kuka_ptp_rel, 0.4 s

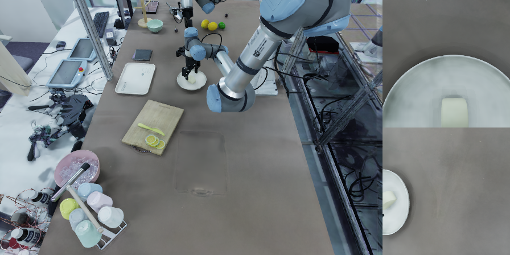R joints 49 -74 105 -70 137 48, 449 -267 174, -9 34 -93, 23 -90 -36, 87. L joints -27 -140 -81 -92 -109 -30, 425 14 51, 0 0 -100, -65 -76 0, 88. Camera 380 1120 1014, 3 -58 -81, -100 -4 0

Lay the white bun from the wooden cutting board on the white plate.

R: GRIP(87.8)
L: PTP_REL {A1 -0.35, A2 0.56, A3 -3.81, A4 3.34, A5 -0.24, A6 0.27}
